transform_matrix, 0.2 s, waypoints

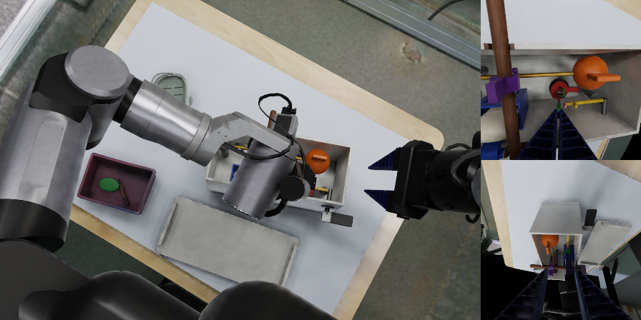R 385 -82 252, -5 41 -91, -94 -32 -9, 39. L 336 45 133, 26 -12 -96, 32 -93 20, 5. Camera 149 44 1125, 17 10 -98, 50 -86 0
right matrix: 0.331 -0.942 -0.055 0.385 -0.852 -0.323 0.412 -0.082 -0.406 -0.090 -0.910 0.252; gripper: 0.039
left matrix: 0.911 0.322 0.257 0.336 0.360 -0.926 -0.117 0.045 0.201 0.199 -0.959 0.133; gripper: 0.005

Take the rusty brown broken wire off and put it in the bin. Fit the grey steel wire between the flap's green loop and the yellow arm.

right matrix: 0.331 -0.942 -0.055 0.385 -0.852 -0.323 0.412 -0.082 -0.406 -0.090 -0.909 0.252; gripper: 0.040
left matrix: 0.911 0.321 0.258 0.336 0.361 -0.924 -0.124 0.045 0.199 0.207 -0.958 0.127; gripper: 0.000
